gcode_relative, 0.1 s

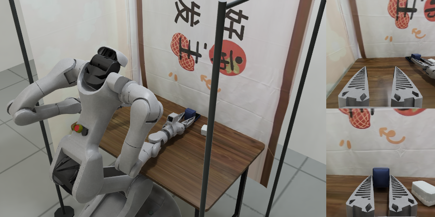R 536 -48 49, 99 7 -8, 7 -100 0, 60. L 353 256 129, 93 -5 -37, -6 -100 0, 99. Camera -836 -997 1244, 63 53 -56, 64 -77 0

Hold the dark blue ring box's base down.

T1 G91 G1 X0.0 Y-0.3 Z-0.1 A0.0 B0.0 C0.0 S58.2
T2 G91 G1 X0.0 Y0.0 Z0.0 A0.0 B0.0 C0.0 S100.9
